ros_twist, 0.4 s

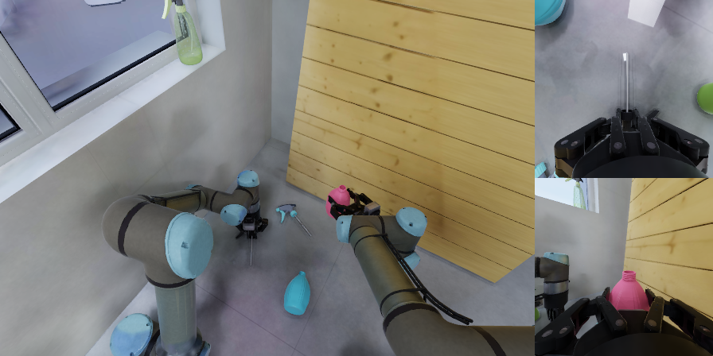R 541 -223 271, 79 60 -13, 61 -79 0, 73. L 468 87 21, -14 -3 -99, -17 98 0, 28. Camera -114 -92 1083, 64 12 -76, 18 -98 0

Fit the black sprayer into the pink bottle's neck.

right_twist: {linear: {x: 0.000, y: 0.000, z: 0.000}, angular: {x: 0.00, y: 0.00, z: 0.00}}
right_gripper: {position: 0.034}
left_twist: {linear: {x: -0.002, y: 0.001, z: 0.040}, angular: {x: -0.08, y: -0.11, z: -0.04}}
left_gripper: {position: 0.000}
